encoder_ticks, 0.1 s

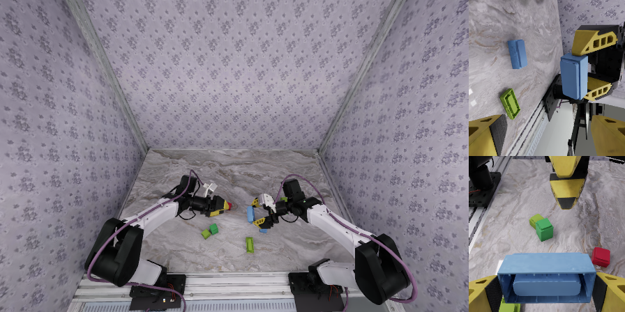R joints 21 75 43 -22 -58 -52, 218 -68 160, -1 90 -43, 100 2 2, 63. L joints -21 84 45 -14 65 -32, 240 56 157, -6 -94 -35, -17 -34 93, 63. Camera -119 37 875, 68 -3 -73, -2 -100 3
2286,2898,2535,1800,1383,1461,63,1805,3000,2563,1892,2783,1687,63

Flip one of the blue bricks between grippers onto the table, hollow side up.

2270,2867,2567,1520,1517,1310,52,1805,3018,2667,1514,2643,1985,63
